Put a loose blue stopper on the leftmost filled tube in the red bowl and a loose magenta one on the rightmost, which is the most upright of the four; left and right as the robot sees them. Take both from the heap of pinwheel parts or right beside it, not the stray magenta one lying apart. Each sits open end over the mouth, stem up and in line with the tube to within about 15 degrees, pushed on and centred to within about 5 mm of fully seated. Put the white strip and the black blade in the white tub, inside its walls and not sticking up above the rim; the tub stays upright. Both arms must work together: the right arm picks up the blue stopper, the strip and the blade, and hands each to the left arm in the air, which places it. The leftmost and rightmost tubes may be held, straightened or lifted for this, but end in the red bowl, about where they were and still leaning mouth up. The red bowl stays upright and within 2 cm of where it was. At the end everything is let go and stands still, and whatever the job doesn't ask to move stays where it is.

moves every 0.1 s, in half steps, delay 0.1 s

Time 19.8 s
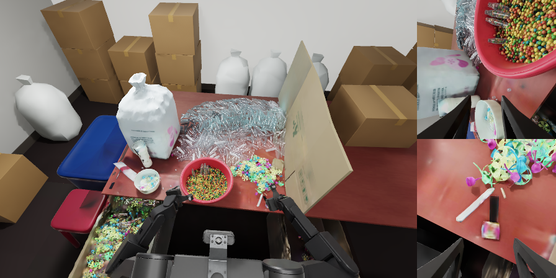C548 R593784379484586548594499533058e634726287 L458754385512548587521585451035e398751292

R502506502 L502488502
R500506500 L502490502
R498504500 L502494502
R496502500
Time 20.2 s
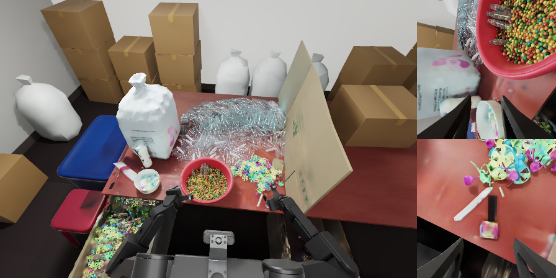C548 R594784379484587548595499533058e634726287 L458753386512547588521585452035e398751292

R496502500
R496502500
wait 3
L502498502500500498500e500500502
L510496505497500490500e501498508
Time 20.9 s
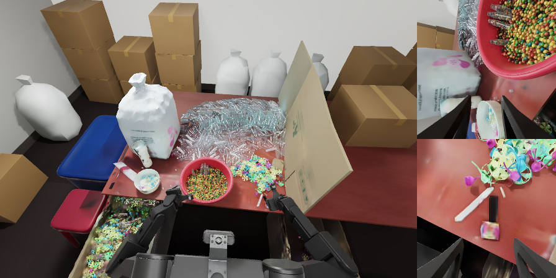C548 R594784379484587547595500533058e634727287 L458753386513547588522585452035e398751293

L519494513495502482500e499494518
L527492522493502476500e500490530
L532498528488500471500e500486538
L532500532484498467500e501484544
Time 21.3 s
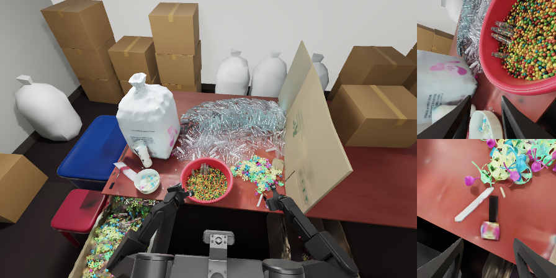C548 R594784379484587547595500533058e634727287 L464749388522546586535579449035e398749297

L528500534480496465500e499478548
L524500539478494463500e499474550
L519502541474492466500e497470552
L513504543470490468500e497466552
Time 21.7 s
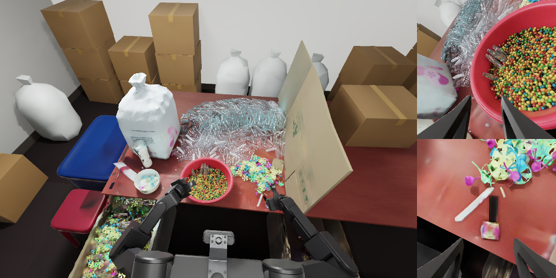C548 R594784379484587547595500533058e634727287 L473745394536549580557557440035e399746307

L509504544470488470500e497464550
L503506542470488472500e497464546
L498512538468486476500e497464540
L492514535469486480500e496466536
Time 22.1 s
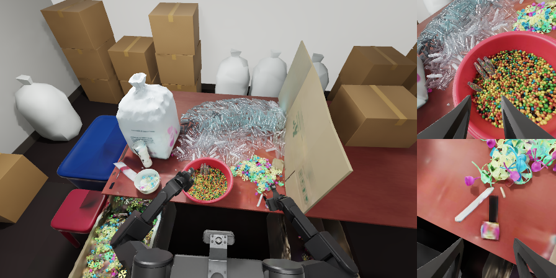C548 R594785379484587547595500533058e634727287 L478743400545554571572526435035e399740317

L492514531473488484500e496468530
L486516527475488488500e496474524
L485518519480490493500e497480516
L485516515488492499500e497486508
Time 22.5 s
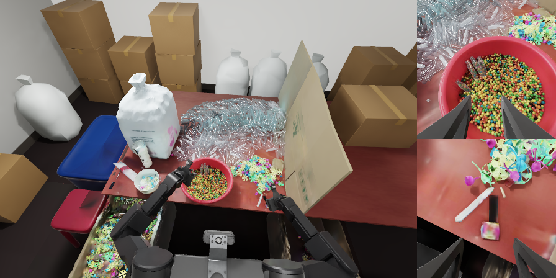C548 R594785379484587547595500533058e634727287 L479742405549559564578503437035e399735323

L486516507494496500500e496492502
L486516505
L484516505496496504500
L486516505496496504500
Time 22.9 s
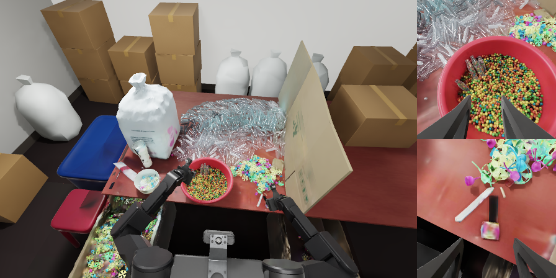C548 R594785379484587547595500533058e634727287 L479742406550560563578500438035e399733324

L488514505
L488510503
L492506502
L496504500
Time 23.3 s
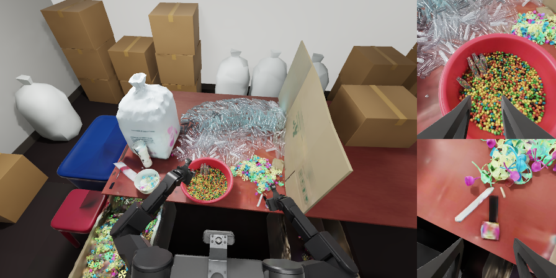C548 R594785379484587547595500533058e634727287 L477744406548561563579500439035e399733324

hold
hold
hold
R500516504
R501534508
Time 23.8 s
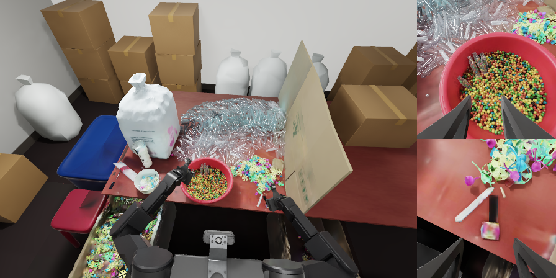C548 R594785379484586548594500533058e634727288 L477744406548561563579500439035e399733324

R502552508498504500500
R504554508
R506546506
R506532502
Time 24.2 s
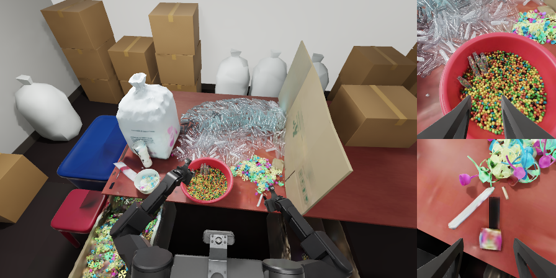C548 R593793381483586548595501532058e631730289 L477744406548561563579501439035e399733324

R506526502
R504524502
R502524500
R502520500
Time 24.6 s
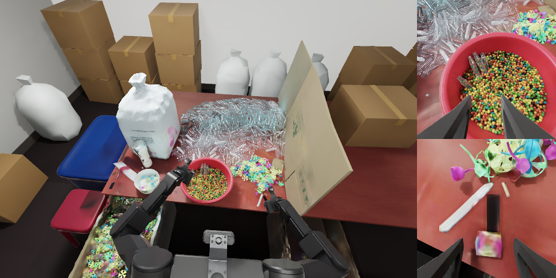C548 R594798382484586548595501531058e630732290 L477744406548561563579501439035e399733324

R502518498
R502518498
R500518498
R502516496
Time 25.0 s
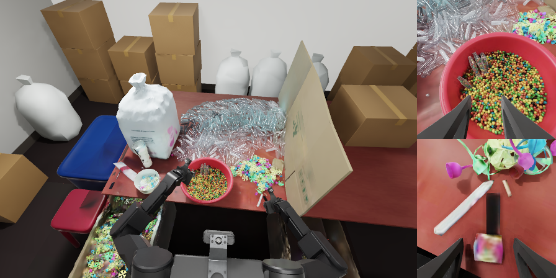C548 R594800382484586548595500531058e629733291 L477744406548561563579501439035e399733324

R500510496498502498460
R502506496498502498460
R498506496500500500460
R498504496500498500466
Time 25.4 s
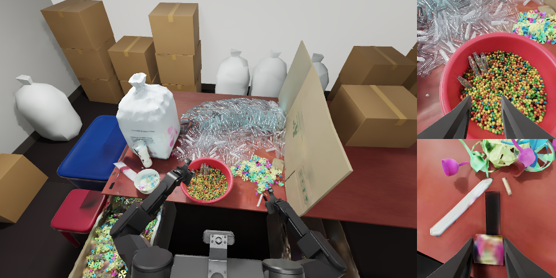C548 R594802382485587548595500530035e629734291 L477744406548561563579501439035e399733324

R498506496500500500466
R500506496498500500466
R500504494
R500504496
R500504496
R500504496
R502504496
R502504496
R502504496
R502504496
R502504498
R502504498
R502504498
R502504498
R502504498
R500478498 L506502500498498492500
R498452498 L512502499495498486500
R476428505508496505490 L520504495491498481500
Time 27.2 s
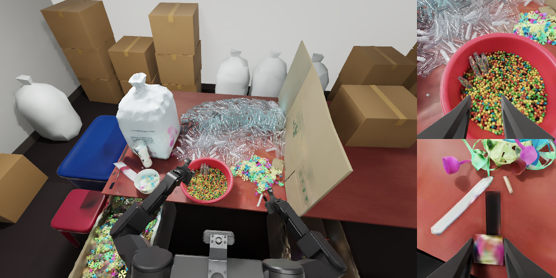C548 R594802381485588545595501530035e629734291 L477744406548561563580499440035e399733323

R461408520519492509490 L520506495491496479500
R458402529521492511490 L526506494491498477500
R452404529519492511490 L528508494491498477500
R454406529519492511490 L524508498491496477500
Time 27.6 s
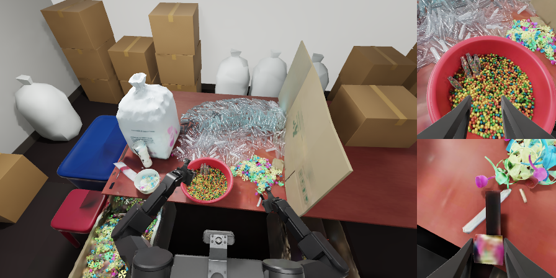C548 R586793381478585548594505533035e630733290 L479744405554558561580487442035e400736322

R450404533521490513490 L526506496489498477500
R446402533523490513490 L526506496489498477500
R442398538525492512490 L524506498491496477500
R436396538525490514490 L524508496491496477500
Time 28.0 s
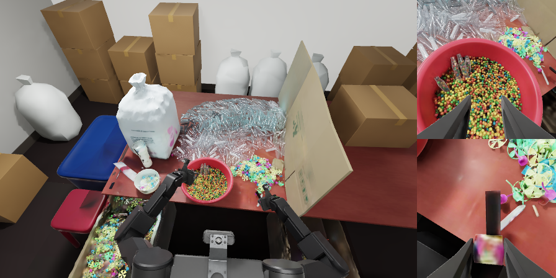C548 R578784382471580552592509538035e630733290 L482744405560554559579473444035e403739321

R426402539523490515490 L524508495489496477500
R426408537523490515490 L524506496489496477500
R424410537523490515490 L524504498491498477500
R426416535523492515490 L524508496491498477505
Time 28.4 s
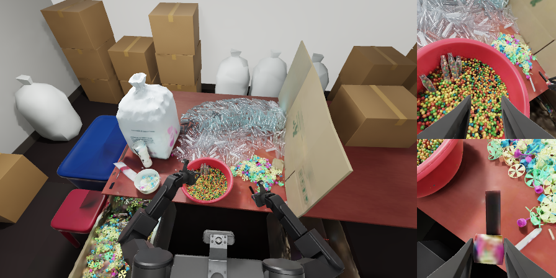C548 R567775385462573556589514543035e627735293 L486745404565548558576460448035e406743319

R422420535523492513490 L522510497489496477505
R420424533521490513490 L524508495489496477500
R418428533521490513490 L524506496491496477500
R418438531521492511490 L524506496491496477500
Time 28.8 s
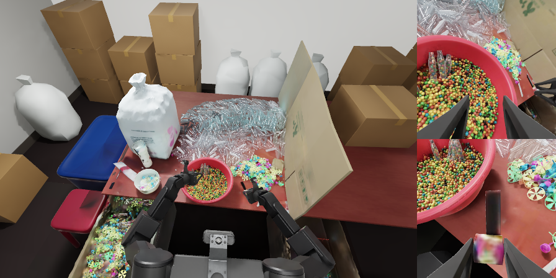C548 R553768389453565559586518548035e622740297 L489745404570542557571448452039e409747317

R418446527519492509490 L522508497489496477500
R416446527519490511490 L524506496489496477500
R422444531521492511490 L522506499489496477500
R426450533519494509490 L524506498491498477500
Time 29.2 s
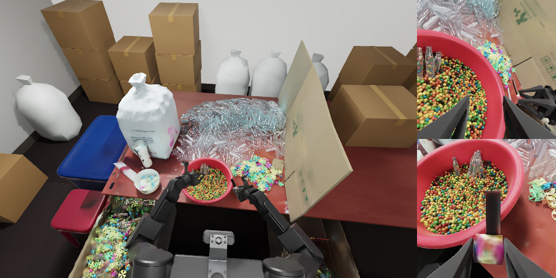C548 R538765391446558562582520553035e614745303 L492746403574536557564437457039e413751316

R426456531517494509490 L528510502491496477500
R424454533517494509490 L532512504489496477500
R428454533517494509490 L536512504489498477500
R430452530517494509490 L535512512491498483500
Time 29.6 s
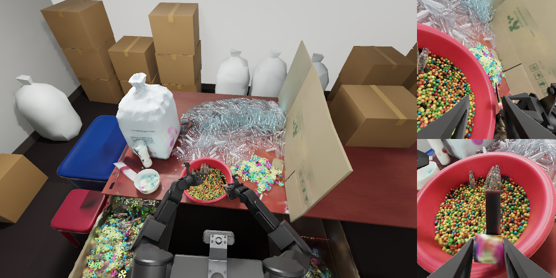C548 R524763394441550563579522557035e605749308 L496746404577529557556427461039e418755315

R440456530514494507490 L529514516493498488500
R450456527514496507490 L529512514496498492500
R462456526514498505490 L527506512496500494500
R469460522512498503490 L525498510498500494500
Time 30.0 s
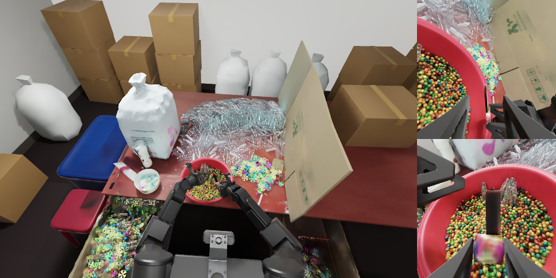C548 R512762397436544563576524560035e598751312 L500749406577527558553423465039e422757315

R481460519510498501490 L527496514
R493458518510498501490 L529498514
R499458518510500501490 L529500514
R501460518510500501490 L525498512
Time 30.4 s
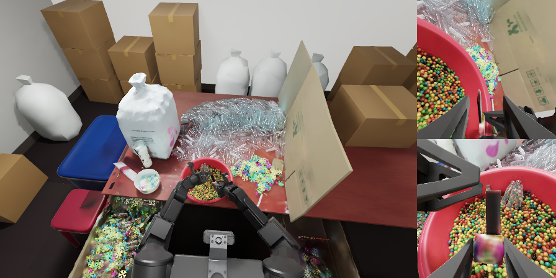C548 R509762397435543563575524561035e596751314 L502750408577527558552422466039e425757317

R501458516510500501490 L525498510
R501460516508500499490 L527498512
R501466512508498499490 L527496510
R500478506 L520494507
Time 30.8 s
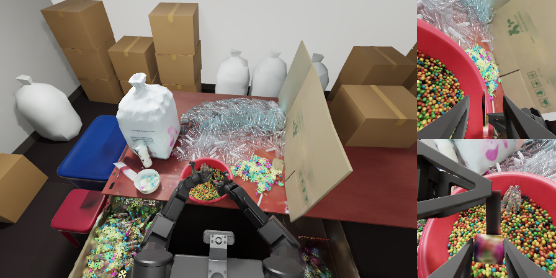C548 R509759399435542564575522562035e596750315 L505751410577527558552422466039e426757318

R500490500 L514494503
R500494500 L512494503
R502496500 L514494503
L512494503
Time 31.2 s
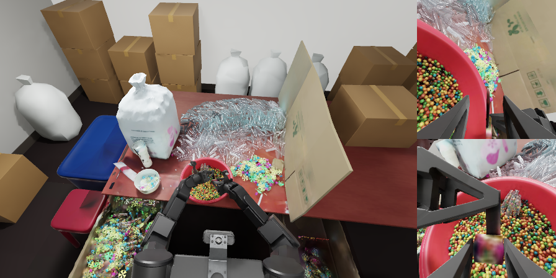C548 R509757399435540564575522562035e596750316 L506751410577526558552422466039e427757319

L506496502
hold
hold
hold
L500500500500500500461
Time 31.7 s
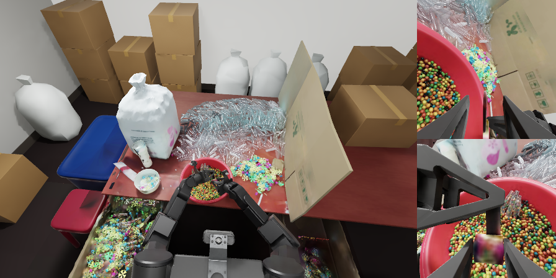C548 R509757399435540564575522563035e596750316 L507750410578526557551421466039e428757319

L500500500500500500461
L500500500500500500475
hold
hold
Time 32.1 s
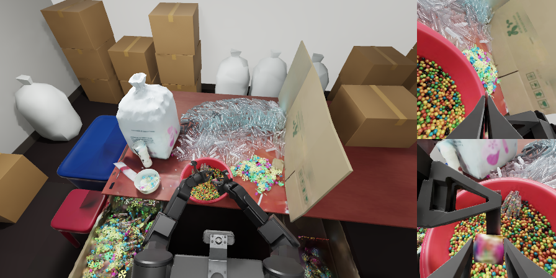C548 R509756399435540564575521563035e596750316 L507751411578526558551421466003e428757319

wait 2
R500502500500502500522
R502502500500502500522
R500502500498500500521
R498502498498500502505
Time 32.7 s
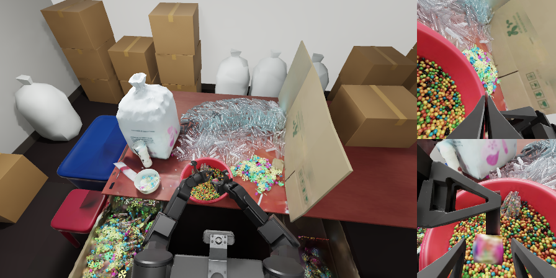C548 R509756400435540565575521563053e596750316 L507751411577526558551421466003e428757319

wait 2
R498504498
R517492481
R536480462
R561480458498506498500 L487492491
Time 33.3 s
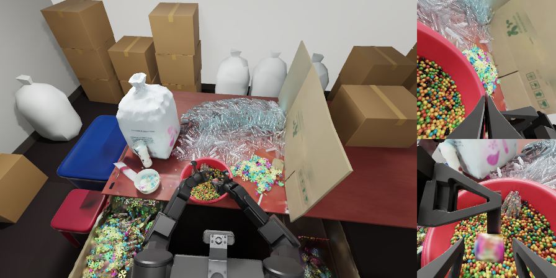C548 R510755398435540565575521563055e597750315 L507751411577526558551421466003e428757319

R572496461492512497500 L475482480
R568498466490512499500 L462474474
R568502474490516497500 L433486480498496506498
R573512485490520495500 L407504490495494512498
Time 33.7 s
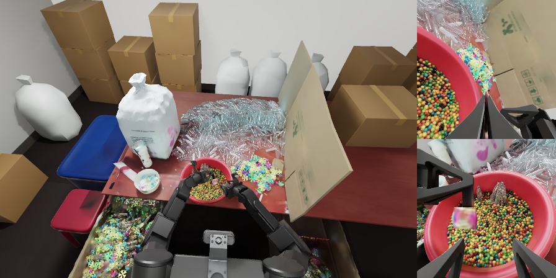C548 R524753392442545567581522555055e606749307 L505746407579526556551421465003e426757318

R569518488488520495500 L402502496495492514498
R571520487486520495500 L406506504493492516498
R571518489488520495500 L412510506493492516498
R574518491488522495500 L409512512491490519498
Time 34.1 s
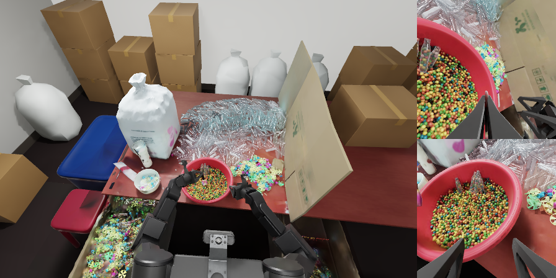C548 R538756391453554570588524540055e611748302 L490748407574536557559425470003e416753316

R546514491492514497500 L435504510495494512498
R541514489492512495500 L435496514499494512498
R549518489488518495500 L425502517495492514498
R565520490488522493500 L401508520493490520498
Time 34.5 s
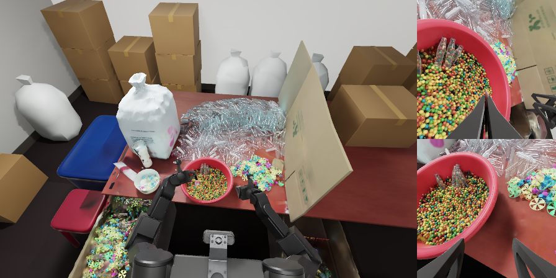C548 R548759390463560571593524528055e614747299 L480749407569545556566429475003e410750315

R544516491492514495500 L423506519495490514498
R535518488492512495500 L425506519495490514498
R539522486490518495500 L421512517493492516498
R547528483488520495500 L397514523491488523498
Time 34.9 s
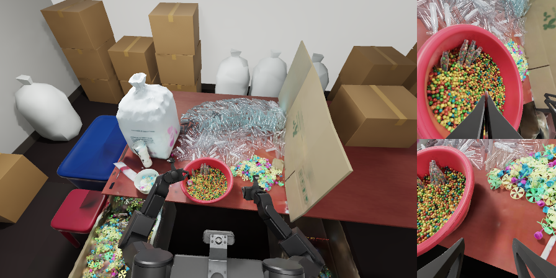C548 R557762389474567570597522515055e615746297 L469751409563553556573434480003e405745316

R529520486492512497500 L423510519495490516498
R527520486492512495495 L429508515495492514498
R531526484488518493495 L423514513491492517498
R531534482486520493500 L399514520491488523498
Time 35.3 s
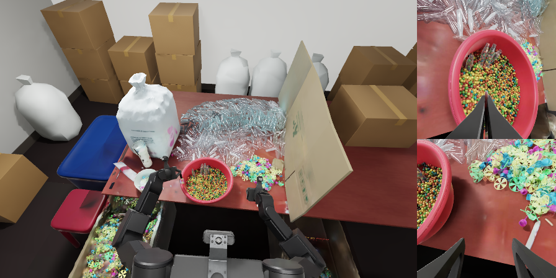C548 R564765387485572568598519501052e616746296 L457752412556561556579441486003e400740316

R513528485490510497500 L423508517495490516498
R509530483490512497495 L431510512493492514498
R517540479486518495495 L422516509491494519498
R513546477484518495500 L397514517491490523498
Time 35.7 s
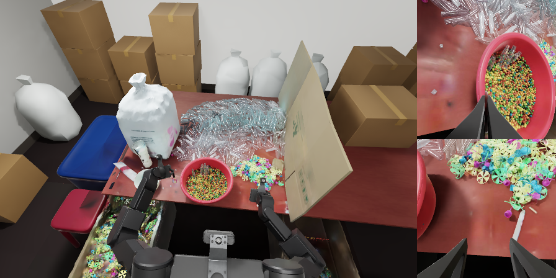C548 R569768385496576564598515489047e616746297 L446754414548569555585448491003e396735317

R501538484488510497500 L419506513495490514498
R495538484488510499495 L427510511493490514498
R503540480486518497495 L422518509491492519498
R503546480484520495500 L399516514489488523498
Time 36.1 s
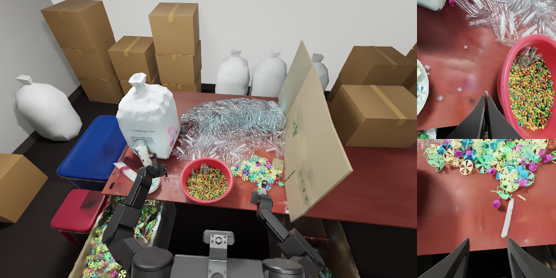C548 R573774382505581558597511476042e614747297 L434756416539576553590457496003e392731317

R493534488488510497500 L417508511493488514498
R495534490490510497495 L424514509493490514498
R505534492490518497495 L422524507491492519498
R505542490486520495500e488496529 L402528510488488525498
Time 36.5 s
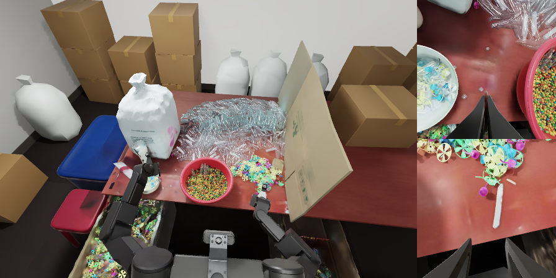C548 R575781378514586550593505464037e612748299 L423759419529582550594466501003e391726319

R500526498492510497500e494490528 L420516505491488517498
R501526512496502496500 L426520505493488514498
R509540515496506498500 L422532503489490521498
R513552513494508498500 L412536504487488523498
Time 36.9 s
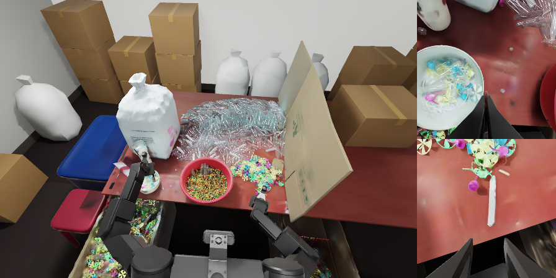C548 R576786378520587545591501458036e611748302 L412763420517587546597478507003e390723321

R502540508494506500500 L432524502491490517498
R498524498 L444522500493492514498
R496514496 L450520499493492512498
R492510497 L452520501495492510498
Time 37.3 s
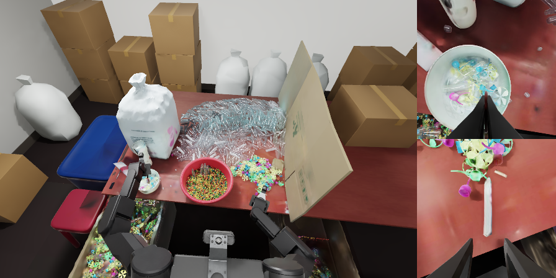C548 R578791380523588543589499455036e609749302 L402769421505591542599489512003e390721323

R492510497 L456516501495494510498
R492510497 L466516498495494508498
R492510497 L474512500496496506498
R494508496 L480512501496496506498
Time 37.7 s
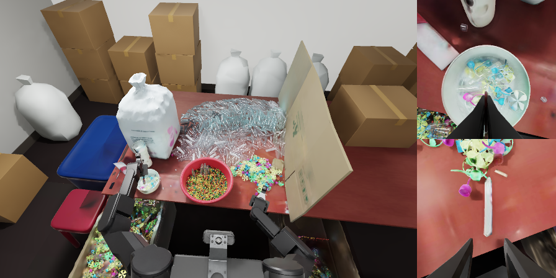C548 R578791380522588542589499455036e609749303 L396771421498592539599495515003e391719325

R496506496 L482512501496496506498
R500506496 L484512503498498506498
R500504498 L482512501498498506498
L486508499
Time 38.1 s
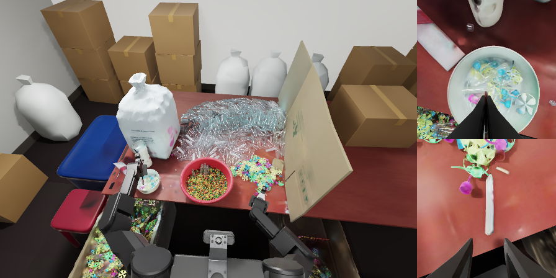C548 R577792379522588542589499455036e608750302 L393773422495592538599499516003e391719326

L490504499
L494502500
L494502500
L494500500
L496500500
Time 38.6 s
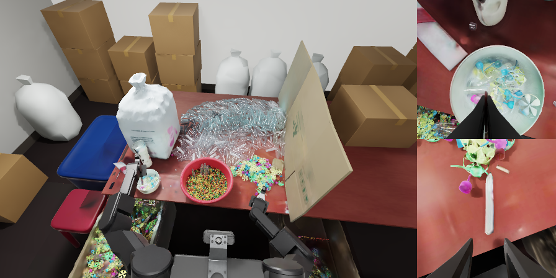C548 R577792379522588541589499455036e608750302 L392774422494593537599500516003e392719326

hold
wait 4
R502508502 L500512502
R504518504 L500524502
R506530506 L502540502
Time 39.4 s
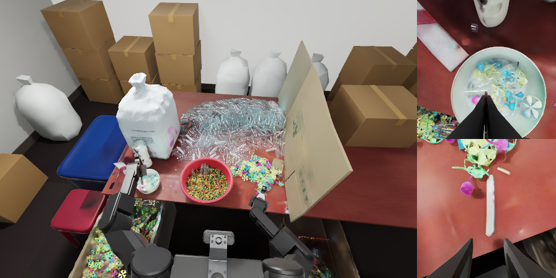C548 R577793380521588542589500455036e608750302 L392774422493592538599500516003e392719327

R508538505 L502550500
R508526501 L500538496
R508522501 L496536494
R506520504 L494536496
